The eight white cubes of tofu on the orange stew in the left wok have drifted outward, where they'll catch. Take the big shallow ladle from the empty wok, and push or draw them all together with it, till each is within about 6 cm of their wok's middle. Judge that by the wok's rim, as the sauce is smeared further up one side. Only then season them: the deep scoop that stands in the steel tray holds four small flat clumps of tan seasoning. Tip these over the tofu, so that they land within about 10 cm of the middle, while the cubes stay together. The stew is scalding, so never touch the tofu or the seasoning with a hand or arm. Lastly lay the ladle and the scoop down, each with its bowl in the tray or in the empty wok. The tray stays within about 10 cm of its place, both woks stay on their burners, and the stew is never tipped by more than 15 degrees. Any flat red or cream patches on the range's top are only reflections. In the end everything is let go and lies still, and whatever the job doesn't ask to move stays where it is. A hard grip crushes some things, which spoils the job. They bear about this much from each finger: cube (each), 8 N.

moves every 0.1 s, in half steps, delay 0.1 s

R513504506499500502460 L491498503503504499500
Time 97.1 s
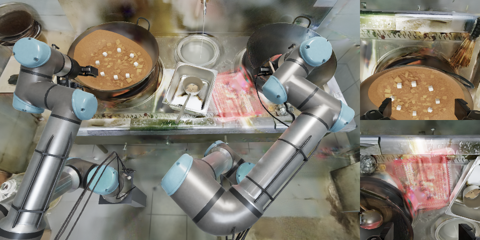C562 R592664388501588548400502499087 L403663385498587549400500496088

R527510513497502501460 L479494506503508499500
R564522530496504507460 L451486513508518496500
R597532545493506508490 L428480520510526495500
R641546564489510513465 L398468527515538494500
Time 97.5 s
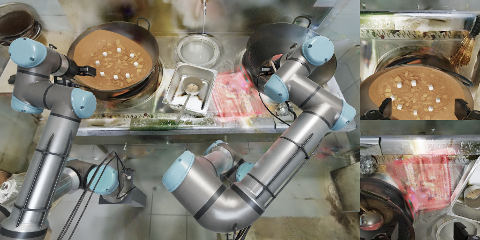C562 R595665389501588547400501500069 L401662385500587550400500500088

R674558579487512515480 L377460533520544492500
R694564588485512518494 L361456538521550492500
R704568591485514518495 L352452539524554491500
R704570591485512518500 L343450541526556492500
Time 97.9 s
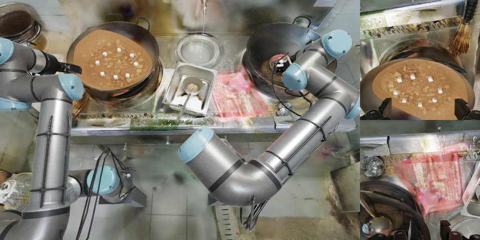C562 R614671398497590543400495504042 L388659389512584554402503517088

R704572591485512518500 L336448543528558490500
R691580584486512516500 L335448540527558490500
R682588581487510515500 L337448541527558490500
R666606572490510511500 L338450539527556490500
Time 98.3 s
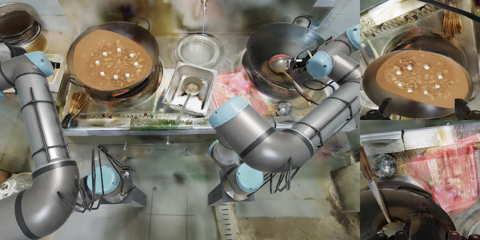C562 R638680408492592537401488510042 L369653394529577556409504541088

R654620568491508510500 L340450538527556490500
R634622559493506508500 L350454534525552489500
R618618552494506506500 L358458533522548490500
R592596541496504505500 L386466527520538492500
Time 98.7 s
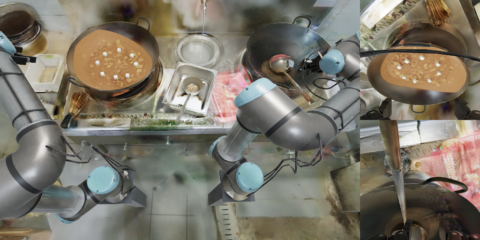C562 R656693417489594534402484514042 L351647399545570555421503561088

R570576532 L411474521515530494500
R546550520 L441484514510520495500
R530530512 L466490508507512498500
R516516508 L482494504503506499500
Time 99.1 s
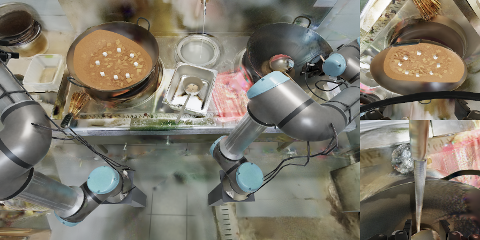C562 R665703421488594533403482515042 L339644402555565553430501572088

R509508503 L491496501
R506504502 L496498501
R504500501
hold
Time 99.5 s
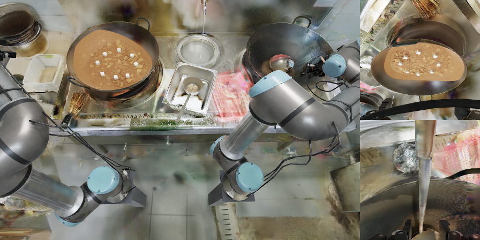C562 R667704421488594533403482515042 L338643402556565552432500573088

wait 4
R498514506
R497530509499500497500
R492564523497500495500
R487598532497500495500
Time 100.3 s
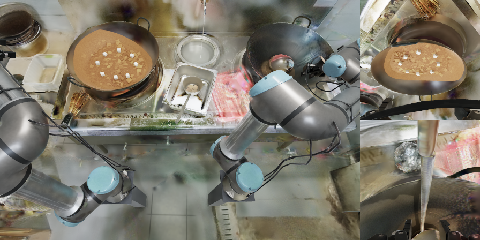C562 R667705422488594533403483515042 L337643402556565552432500573088

R484624541
R482644547
R483636545
R485624539
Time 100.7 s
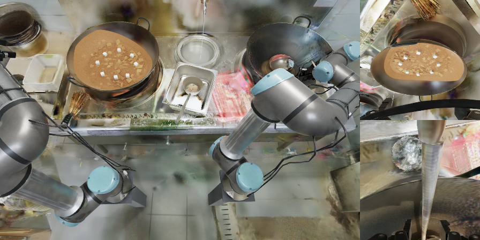C562 R666718427490594532402485515042 L337643402556565552432500573088

R486594529
R489570522
R491544514
R493528508
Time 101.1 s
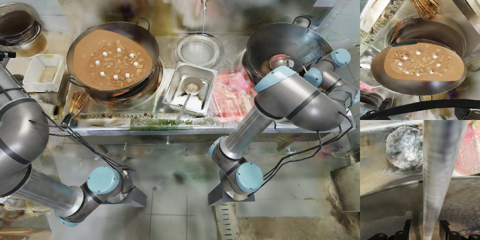C562 R665731431490594532402485515042 L337643402556565552432500573088

R494516504498498499460
R496510501498498499460
R496506501498500499460
R498504499
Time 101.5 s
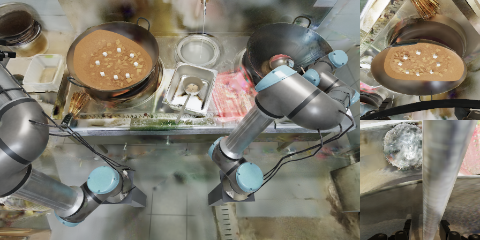C562 R665733431491594532402485515036 L337643402556565552432500573088

R498504499500500500468
R498502499500500500483
R498502499500500500485
R498502499500500500485
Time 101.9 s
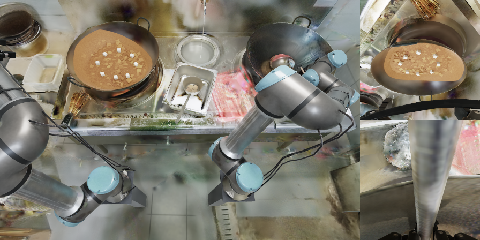C562 R665733431491594532402486515015 L337643402556565552432500573088

R498502499500500500485
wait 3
R497494497
R495484496
R487460496
R478436495
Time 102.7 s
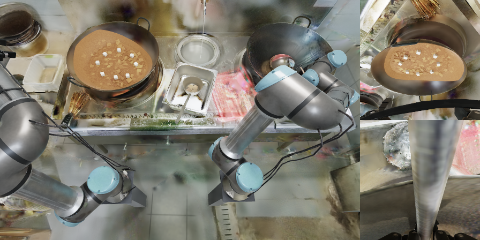C562 R664733431491594532402486515015 L337643402556565552432500573088

R461398498503494499490
R444370496504490495490
R420344494507484492490
R401328494510478489490
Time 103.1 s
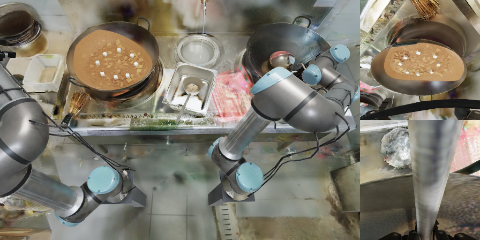C562 R660723431491594532402486513015 L337643402556565552432500573088

R381326496514468484490
R370328499518460478490
R361348505524448472490
R356368509528440467490
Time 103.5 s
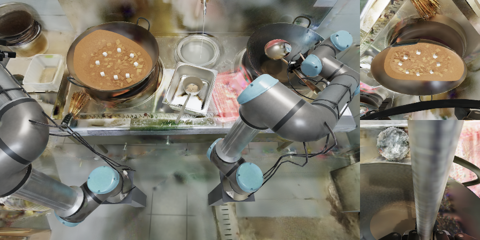C562 R647703431493593535400492501015 L337643402556565552432500573088

R354394515532430462490
R354414521535424457490
R352428527537418453490
R348438532539416454490
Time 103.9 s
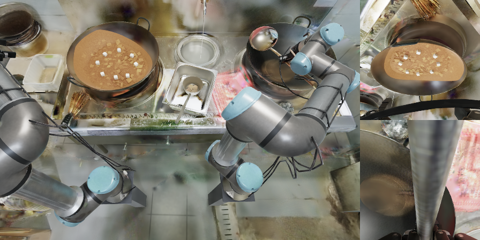C562 R630690432495589545404508473015 L337643402556565552432500573088

R339440541539414452490
R331442551539414454490
R319440564539416454490
R307440575538418456490
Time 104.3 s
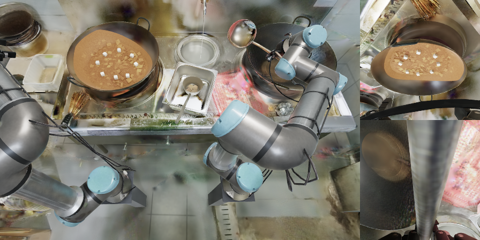C562 R611683437494582557423532445015 L337643402556565552432500573088

R297440584536420455490
R291438591535422457490
R283438596535420457490
R277434601538418456490
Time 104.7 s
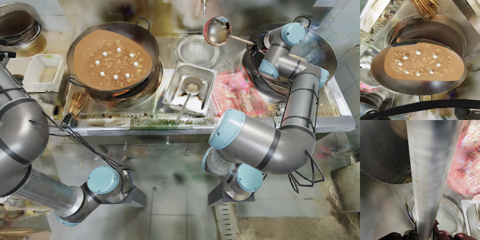C562 R588677447487575565452553430015 L337643402556565552432500573088

R275434600538418456490
R277436601538420456490
R278436599537422458490
R280438598535422457490
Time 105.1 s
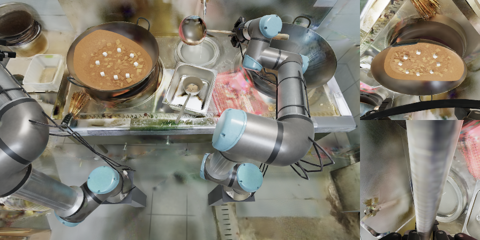C562 R561669459478568570488569429015 L337643402556565552432500573088

R280442585535424459490
R280444572534426461490
R279454543532430462490
R279460517530434466490
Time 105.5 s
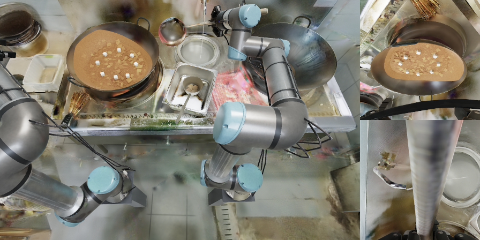C562 R535663470466563570522578441015 L337643402556565552432500573088

R277472481528440467490
R277480454525444470490
R276486432524448472490
R278490420523452474490
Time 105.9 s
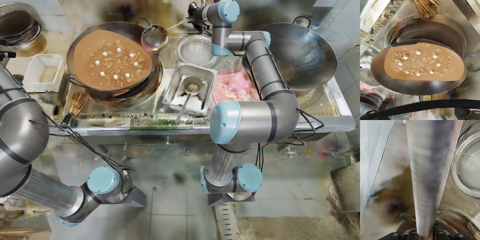C562 R509660470457560567546579459015 L337643402556565552432500573088

R288504421521456475490
R299516425520458477490
R322538439517464480490
R341556452514470484490
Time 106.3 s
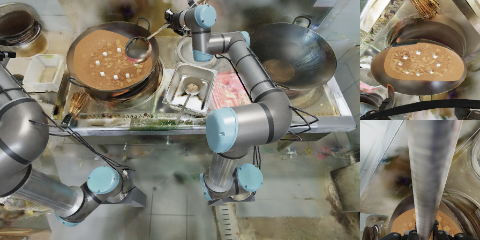C562 R483660461451560563560576476015 L337643402556565552432500573088

R373568469510478489490
R399576481509484492490
R427568491506488496490
R449556496503492497490
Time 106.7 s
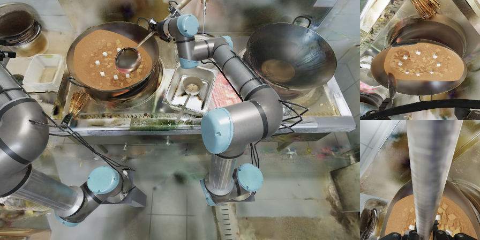C562 R466668456448559561567573486015 L337643402556565552432500573088

R469536498
R482522498
R492510499
R496504501
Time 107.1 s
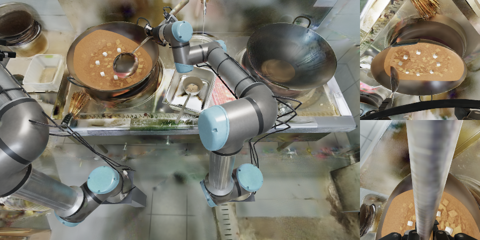C562 R462674456447559560568573488015 L337643402556565552432500573088

hold
hold
hold
hold
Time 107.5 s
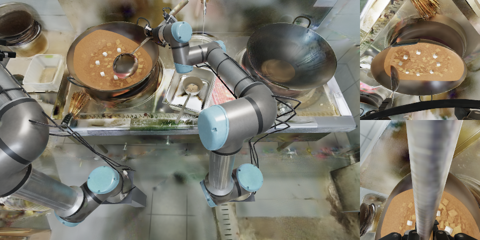C562 R461674456447560560568573489015 L337643402556565552432500573087

hold
R501512498501502496490
R501526496502502494490
R501544496502502494490
R501560496
R497562503
R492558510
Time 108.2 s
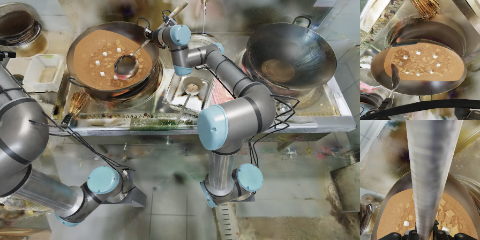C562 R461678456448560561569571489015 L337643402556565552432500573087

R478542528
R464528545
R452514562
R441504575
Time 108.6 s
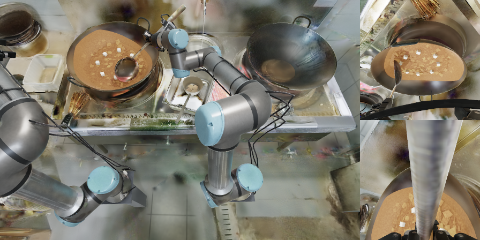C562 R459684459448560561570571489015 L337643402556565552432500573087

R434502584
R431502587
R437500582
R441502575
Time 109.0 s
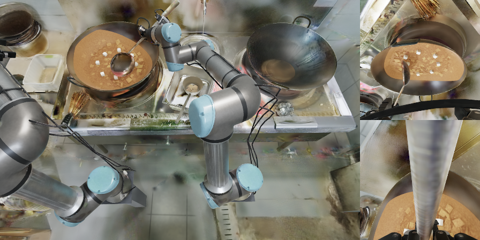C562 R452684468448560561570571489015 L337643402556565552432500573087

R463480549
R479460525
R509448524502490501490
R532442530506482502490
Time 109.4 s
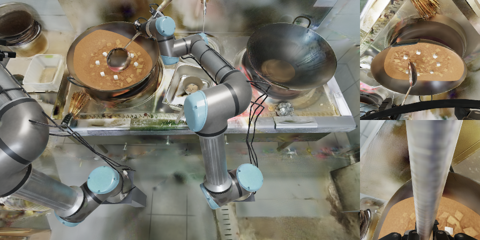C562 R446682475448560561570571489015 L337643402556565552432500573087

R561450550509466503490
R585458568513454504490
R598468581517444506490
R608478588519438506490
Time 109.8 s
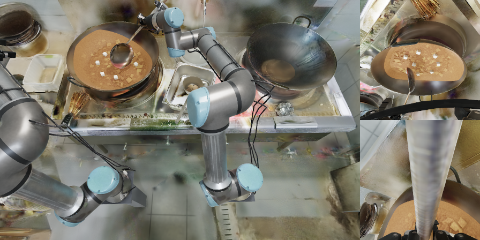C562 R452675480441558556570572500015 L337643402556565552432500573087

R599492581517442506490
R591500570515448505490
R564520549511464506490
R542540531507476504490
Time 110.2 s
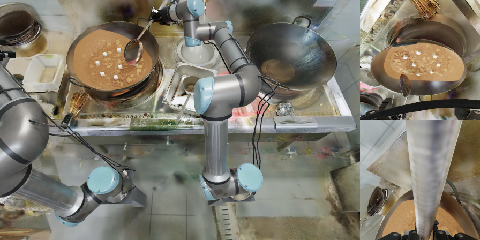C562 R463674490427553544566572522015 L337643402556565552432500573087

R517548518503488503490
R499550510502494501490
R472538508
R450528505
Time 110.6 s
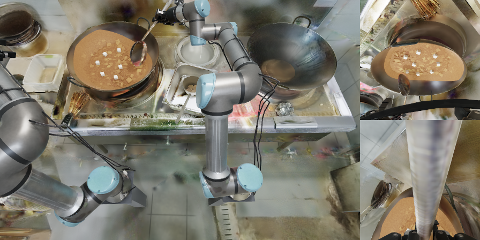C562 R466679493423551540563573528015 L337643402556565552432500573087

R425516505
R408508505
R399504505
R393502505
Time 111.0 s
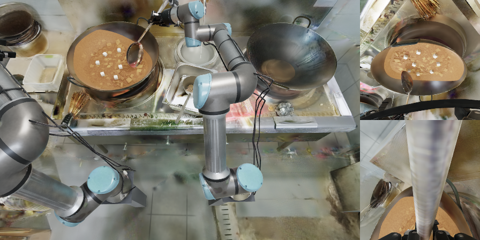C562 R459681494423551540563572529015 L337643402556565552432500573087

R399502505
R408500503
R439480501
R468460496
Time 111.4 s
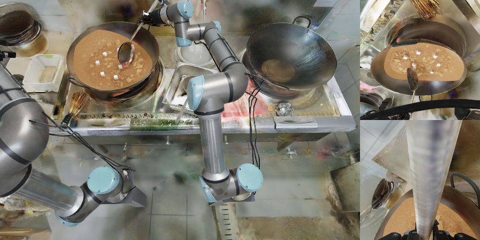C562 R447681494423551540563572529015 L337643402556565552432500573087

R499438515509494499490
R520420534520488498490
R541416562539478498490
R560420585552470496490
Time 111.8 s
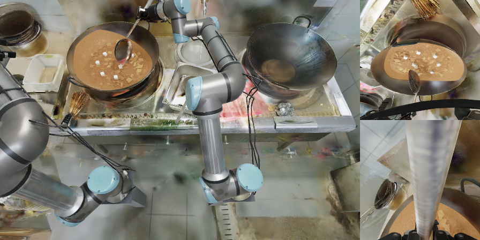C562 R444674495423550540562571533015 L337643402556565552432500573087

R561440588554468495490
R561458581554470497490
R546494559539478496490
R532524538526486498490
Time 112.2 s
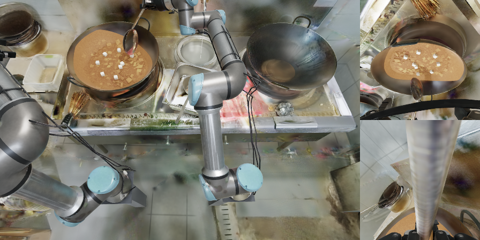C562 R451666505418542540558561555015 L337643402556565552432500573087

R513540517513492498490
R499546504506496500490
R479540487
R462528475
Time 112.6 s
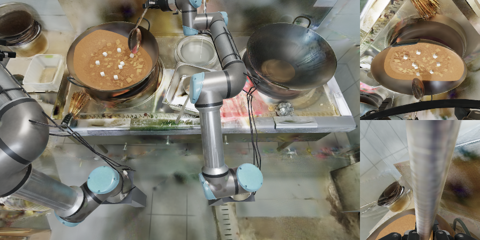C562 R453669508417539539556555562015 L337643402556565552432500573087

R443518462
R431508454
R425500448
R420500444
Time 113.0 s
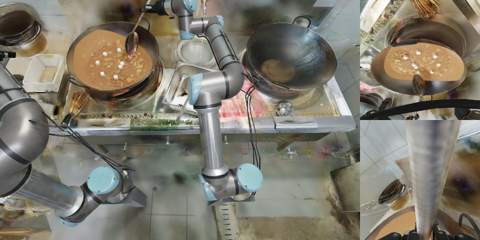C562 R447672505417539539555555562015 L337643402556565552432500573087

R425498448
R432498452
R457476465
R478456476
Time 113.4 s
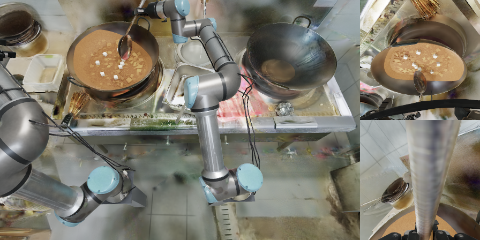C562 R438673499417539539555555562015 L337643402556565552432500573087

R468444477501502503490
R450438473505502504490
R414448461508502507490
R382464450513502511490
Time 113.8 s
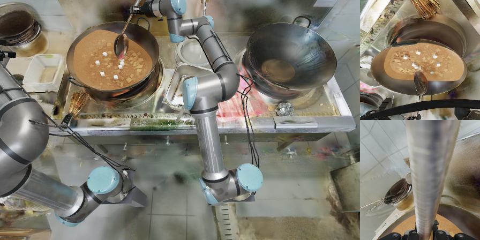C562 R434667496417539540555555562015 L337643402556565552432500573087

R357478442515500513490
R344494438516500514490
R336500435516500516490
R332502434516500516490
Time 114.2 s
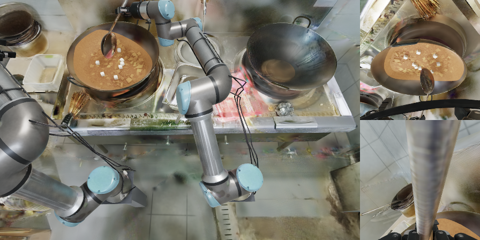C562 R418664489415532542553554566015 L337643402556565552432500573087

R349510440515502513490
R366516445513502513490
R408514461508502509490
R441512476504500506490
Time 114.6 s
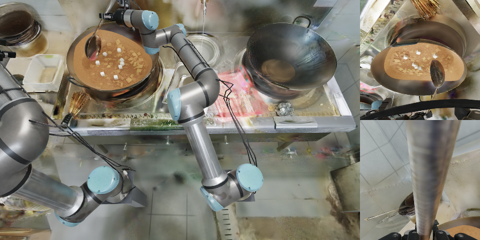C562 R399665482414524544550553569015 L337643402556565552432500573087

R468508487
R485504495
R492504497
hold
